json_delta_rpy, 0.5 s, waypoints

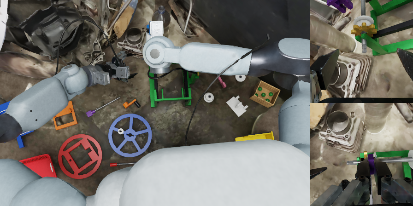R 537 8 266, 46 -1 -89, -3 -100 -1, 7. L 499 95 202, 38 -70 -60, -83 3 -55, 80. Camera 104 48 1194, 22 -2 -98, -9 -100 0

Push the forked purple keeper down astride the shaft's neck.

{"right": {"position": {"x": 6.7, "y": 21.1, "z": -15.0}, "rotation": {"roll": -0.2, "pitch": -0.3, "yaw": -0.2}, "grip": 0.00}, "left": {"position": {"x": -0.4, "y": -1.2, "z": 0.6}, "rotation": {"roll": -0.2, "pitch": 0.0, "yaw": 0.0}}}
